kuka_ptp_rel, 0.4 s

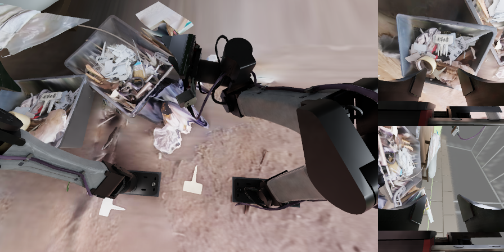R joints 28 100 45 58 -53 -98, 355 86 222, 17 99 3, -18 0 98, 87. L joints 57 116 125 -83 13 45, 239 569 204, 33 11 -94, 18 -98 -5, 86. Camera 40 -7 573, 29 7 -95, 6 -100 -5

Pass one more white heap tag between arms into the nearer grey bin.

R: GRIP(87.0)
L: PTP_REL {A1 0.06, A2 0.09, A3 -0.02, A4 -0.05, A5 -0.03, A6 -0.05}
L: GRIP(86.8)
